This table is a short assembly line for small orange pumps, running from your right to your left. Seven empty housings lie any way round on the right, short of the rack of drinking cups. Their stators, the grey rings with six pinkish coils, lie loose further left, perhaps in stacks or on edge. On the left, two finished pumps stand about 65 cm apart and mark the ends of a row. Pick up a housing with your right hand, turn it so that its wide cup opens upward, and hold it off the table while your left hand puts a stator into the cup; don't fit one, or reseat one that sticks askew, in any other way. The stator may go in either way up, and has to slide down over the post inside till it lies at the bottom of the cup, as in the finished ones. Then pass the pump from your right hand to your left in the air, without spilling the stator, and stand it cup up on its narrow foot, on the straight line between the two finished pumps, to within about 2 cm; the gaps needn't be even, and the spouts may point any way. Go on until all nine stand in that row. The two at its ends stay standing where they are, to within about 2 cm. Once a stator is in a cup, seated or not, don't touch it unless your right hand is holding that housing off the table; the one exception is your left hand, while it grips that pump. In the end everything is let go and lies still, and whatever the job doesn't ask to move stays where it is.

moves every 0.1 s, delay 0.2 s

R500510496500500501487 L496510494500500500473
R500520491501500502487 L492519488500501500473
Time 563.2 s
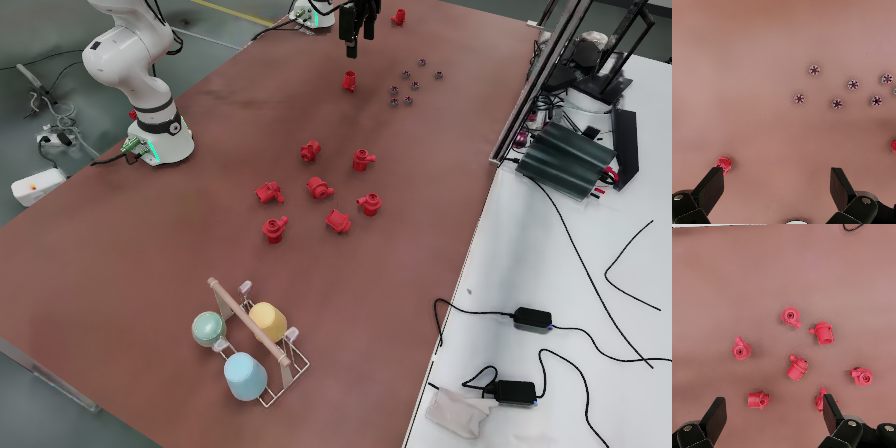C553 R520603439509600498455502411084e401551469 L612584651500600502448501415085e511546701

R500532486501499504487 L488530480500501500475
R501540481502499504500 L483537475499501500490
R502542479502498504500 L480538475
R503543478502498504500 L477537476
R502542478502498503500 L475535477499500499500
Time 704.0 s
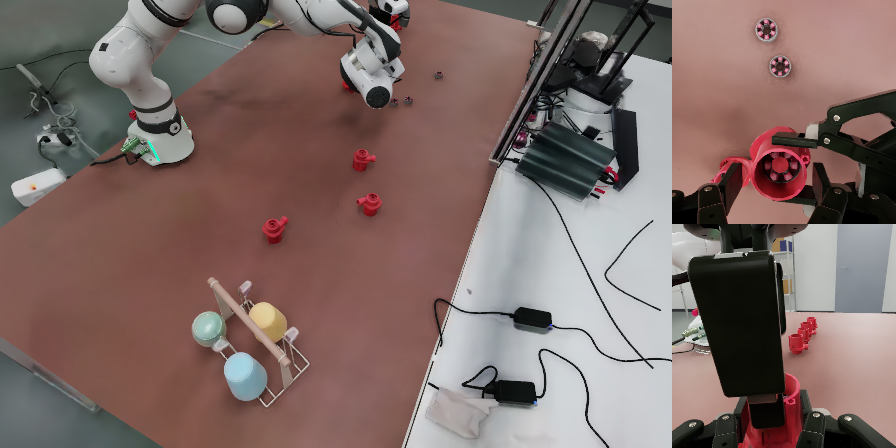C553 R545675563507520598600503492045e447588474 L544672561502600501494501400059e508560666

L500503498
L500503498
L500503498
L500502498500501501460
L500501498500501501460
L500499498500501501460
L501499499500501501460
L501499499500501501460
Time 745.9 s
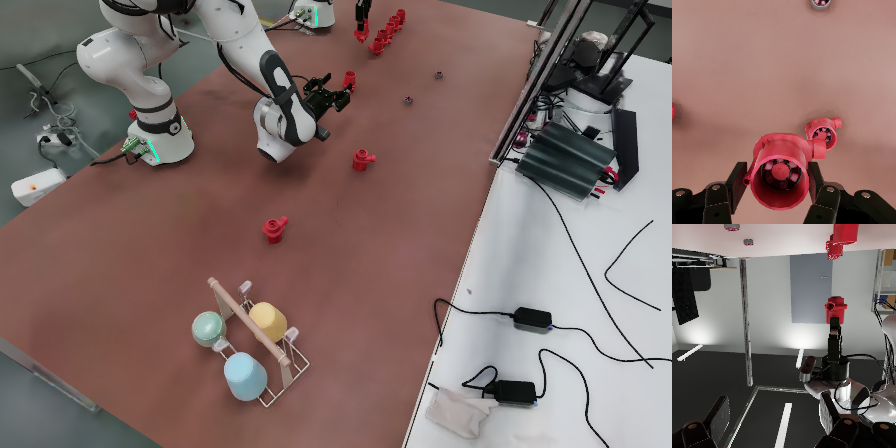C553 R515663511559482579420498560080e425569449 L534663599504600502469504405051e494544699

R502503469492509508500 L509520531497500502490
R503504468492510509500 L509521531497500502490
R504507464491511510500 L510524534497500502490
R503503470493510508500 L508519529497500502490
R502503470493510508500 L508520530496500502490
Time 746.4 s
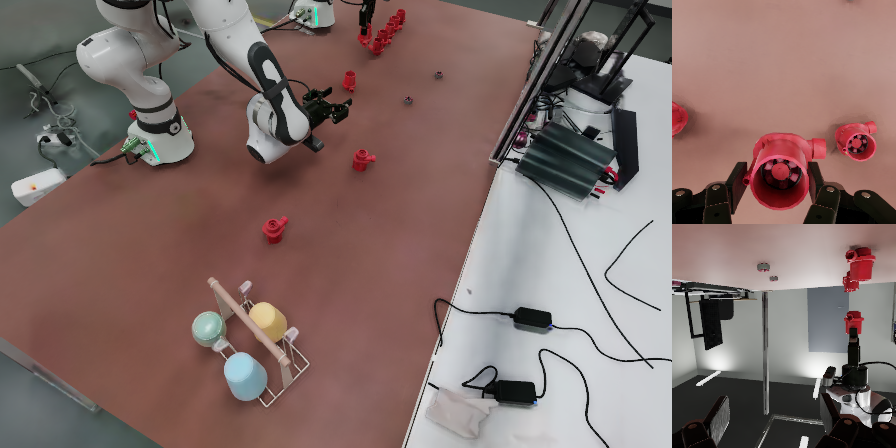C553 R516670500567498574426498567080e420565451 L539672610504600502468503405051e494544702

R503504468493510509500 L509520531496500502490
R503507465492511510500 L510523534496500502490
R503502470494509508500 L508518529497500502490
R503502469494510508500 L508520529497499502490
R503504468493510509500 L509523528497499501490
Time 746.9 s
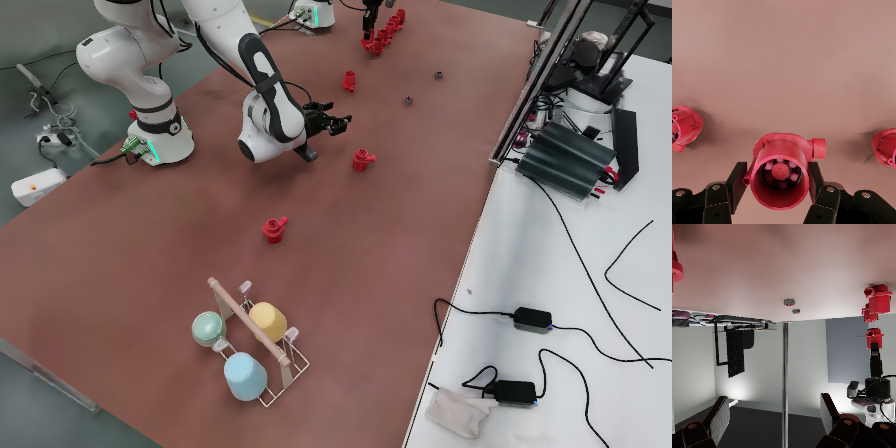C553 R517677489572514568432498573080e417562453 L543682622502600502467502406051e495544703

R504507464492511511500 L510527530497500501490
R504501473494509508500 L508522523497500501490
R506502470494510508500 L508526521
R508505467493511509500 L508530518
R509507466493511510500 L508533515
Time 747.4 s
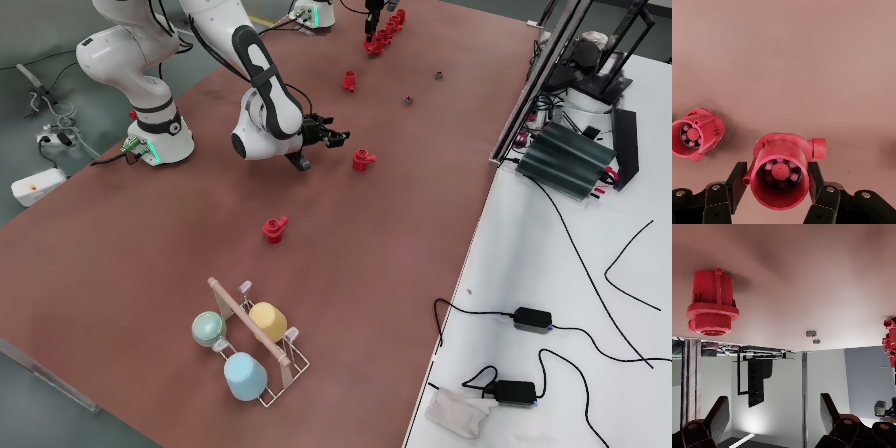C553 R516684478575530559439498579080e414560454 L547689633502600500466501406051e496544704

R511509471494511510500 L507534512
R513509478495510509500 L505532508
R513508484496509507500 L504528505
R513508488497508506500 L504524503
R512504492498506504500 L504517502
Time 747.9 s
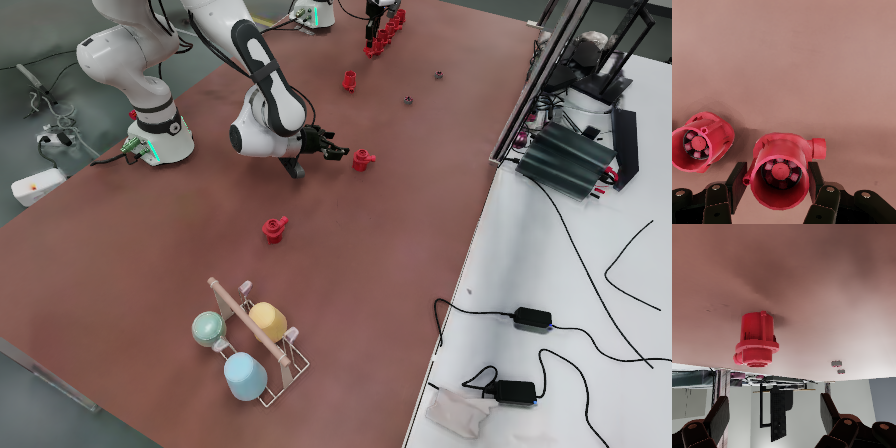C553 R517691467575546548447499585080e414559455 L548698638502600499466500406051e500545699

R512505496499505503500 L504514502
R513506498500505502500 L504511501
R513507500501505501500 L504510501
R514508501501505501500 L504511501
R514509501500504501500 L504511502
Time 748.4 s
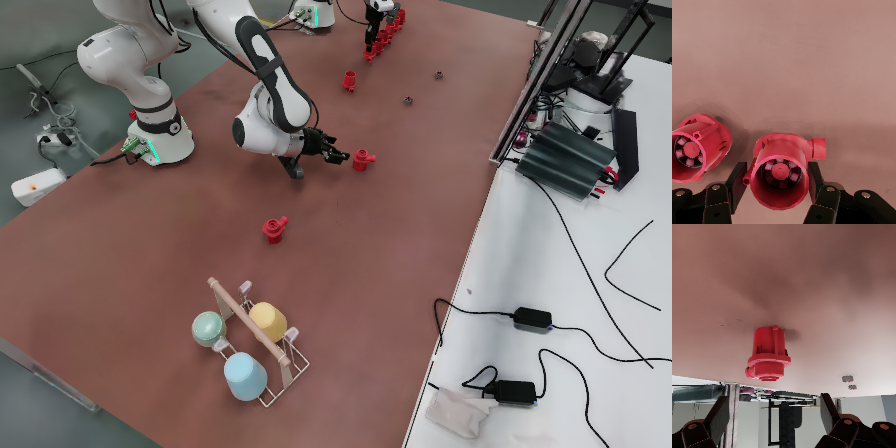C553 R518694465574552543450500586080e415560456 L549703639501600500466500406051e504546695

R514509500500504501500 L504512502
R513506500499504500500 L504511502
R512503500500503500500 L504509501
R510501499499503499500 L503508501
R510499499 L503506500
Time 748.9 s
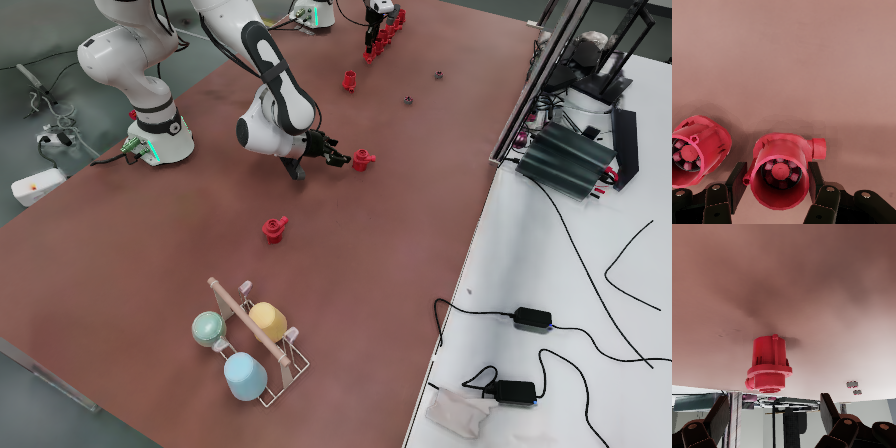C553 R519697465573554542452498587080e417561456 L549704639501600499466500406051e505547693

R509498499500503498500 L503506500
R509498499 L503506500
R508499500 L503505500
R506499500 L502504501
R503500500 L502502500
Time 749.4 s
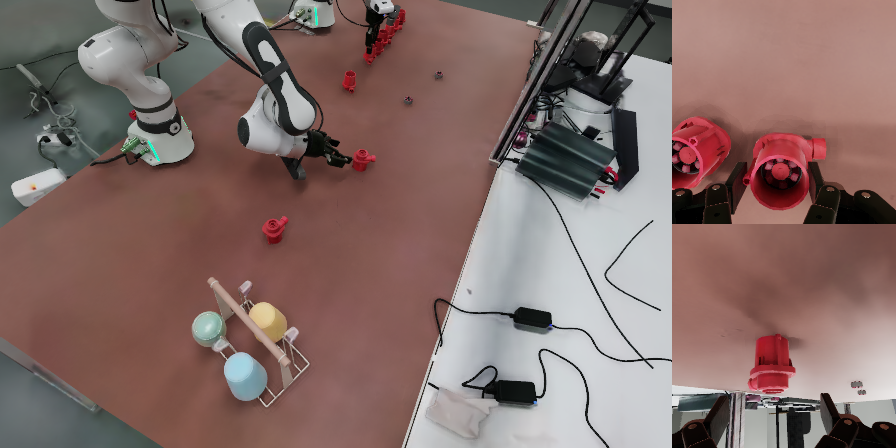C553 R521697465574554540453499588080e418561456 L549705639501600499467499406051e505547693

hold
hold
hold
hold
R500498501
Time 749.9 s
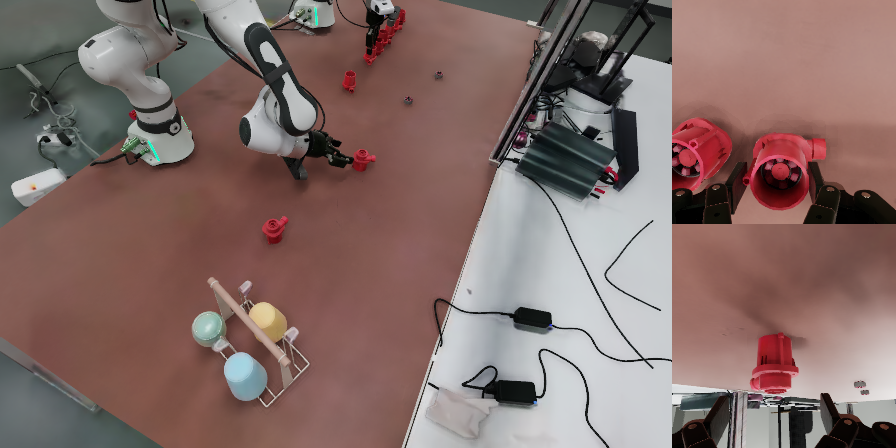C553 R522698465575553539454499589080e419562456 L550706640501600499467499406051e506547692

R500498501
hold
hold
hold
hold
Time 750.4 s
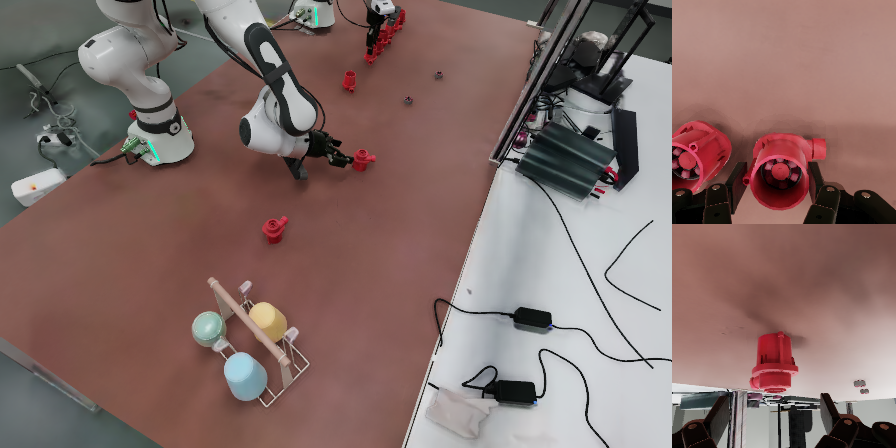C553 R522698465575553540454499589080e419562456 L550706639501600498467499406051e506547692

hold
hold
L498500500500500501515
L498500500500500501515
L498500500500500501515
L498500500500500500510
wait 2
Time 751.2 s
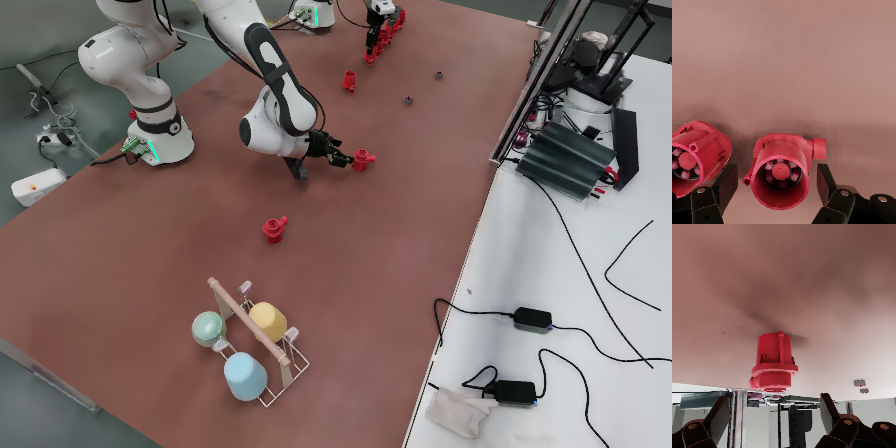C553 R522697465575553540454499589080e419562456 L550706640501600498467499406066e506547692

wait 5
R506506503500501499500 L499489501
R511513505500502498500 L500478501
R517520508500503498500 L504466492500499500492
R522525510500503498500 L509455482500498499492
R524525510 L511455480499498499493
R524523510 L515463472499497498500
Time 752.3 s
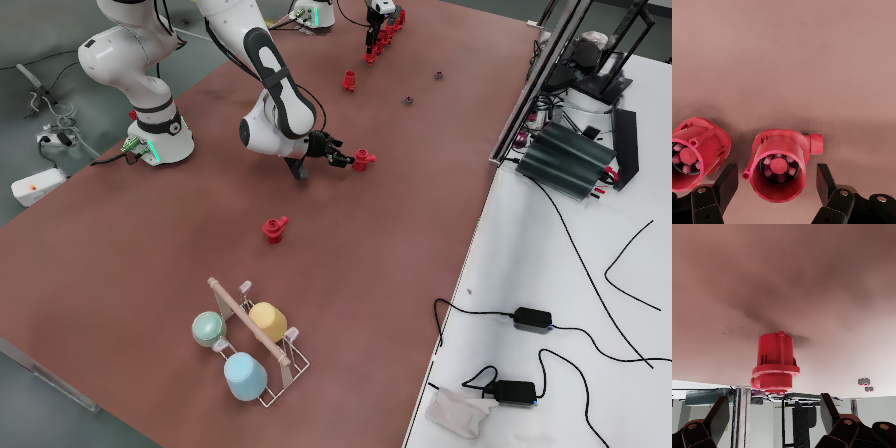C553 R523699466578551537456500590080e420563455 L550703639499600499467499406062e505547693

R524520509500500500500 L518474467500497498500
R523517508 L521483461501496498500
R519513505 L517491470501497498500
R517512505 L520498467502497499500
R515511505 L522503465503497499500
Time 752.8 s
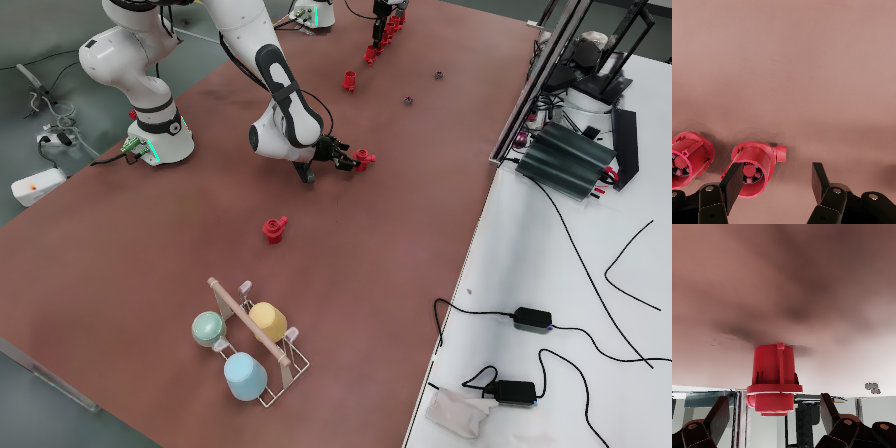C553 R529705469579549537458500591080e427569454 L554692627499600497469497405058e502546696

R515512505 L526504458503496499500
R513511505 L522504465502497499500
R511511504 L523504463502497499500
R510511504 L524504462503497499500
R510511503 L527502458502496499500
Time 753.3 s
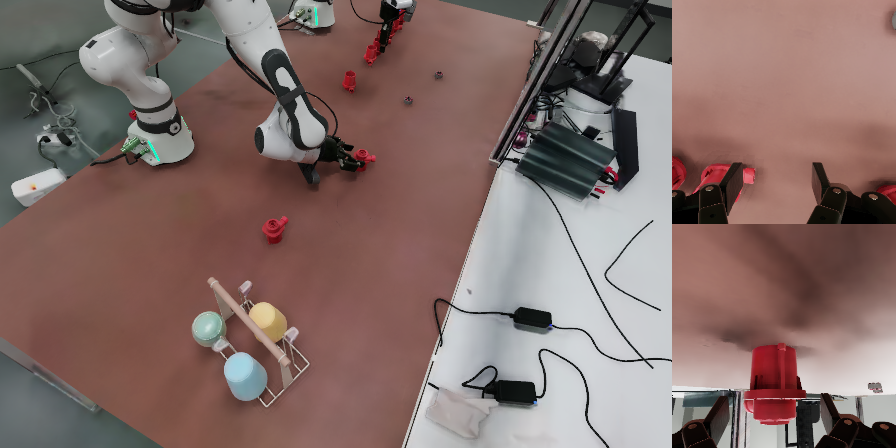C553 R532706470579548537458500591080e429571453 L560691615499600497472497404058e507548689

R509511503 L523501466502497498500
R508510502 L524502464502496498500
R506510502 L525503463503496498500
R506509501 L528502458503496498500
R505509501 L525502466502497498500
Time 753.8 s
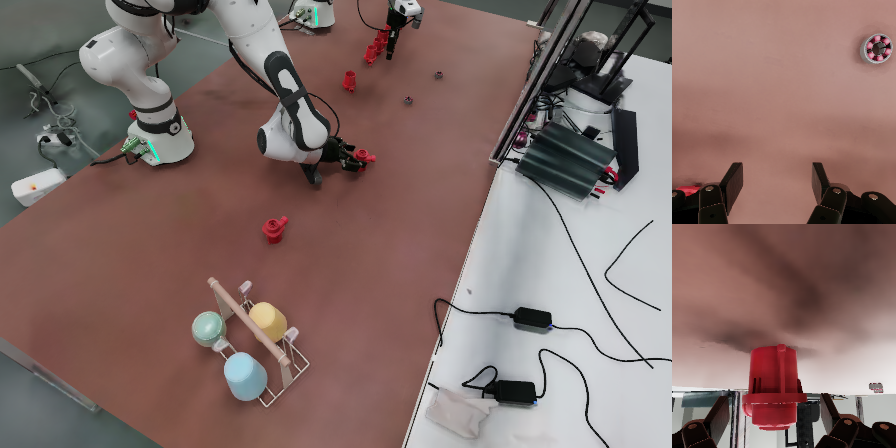C553 R534707471580548537458500591080e430572453 L565691602498600497474497403058e512553680

R505508501 L526502465502497498500
R505508501 L527503463502496498500
R503506501 L529501459503496498500
R502504500 L526501466503496498500
R500502498 L527503464503497497500
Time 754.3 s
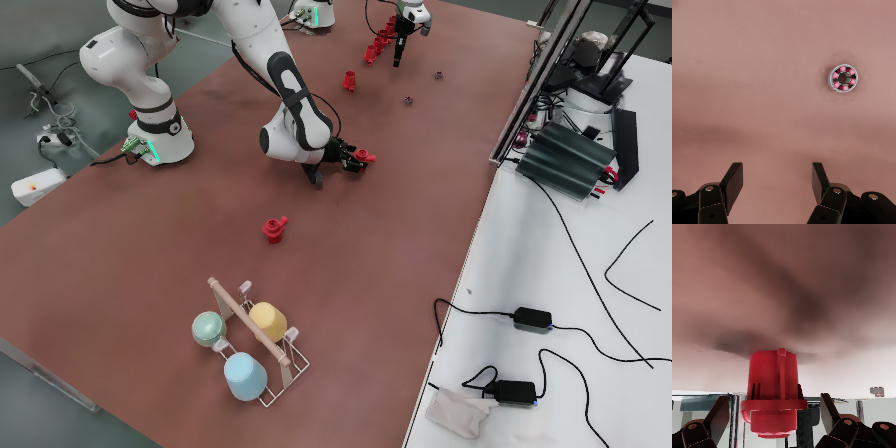C553 R535708471579549537457501590080e431573453 L571691589498600498477497403058e517558672

R499500498 L529504462502496497500
R499498498 L530503460502496497500
R499498499 L526503470502497497500
R499498500 L525506473503497497500
R499498501 L523508477503497497500
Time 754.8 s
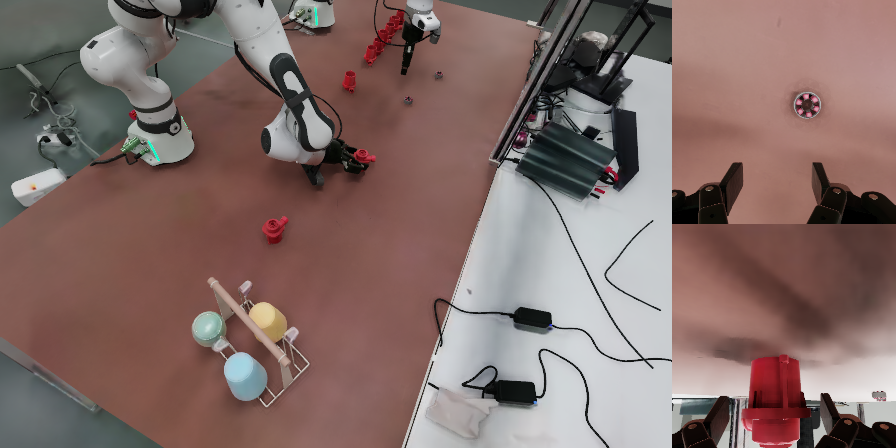C553 R535709471578550536457501591080e432574454 L576691575497600498480497402058e521566664

R499498501 L523508479503497497500
R499498501 L522508480502497497500
R499498501 L520506486502497496500
R499498501501501499460 L518508491502497496500
R499498501501501499460 L515508496502498496500
